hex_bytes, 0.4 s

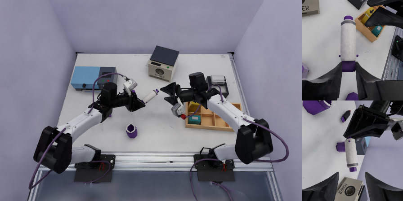R 61 764 437, -92 39 3, -35 -87 34, 60. L -53 808 416, 86 35 37, 49 -38 -79, 28. Camera 957, -1 88 47, 100 1 0

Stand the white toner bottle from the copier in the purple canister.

7FD8087F67F98008184DE7F587479573A80D7F5FFF
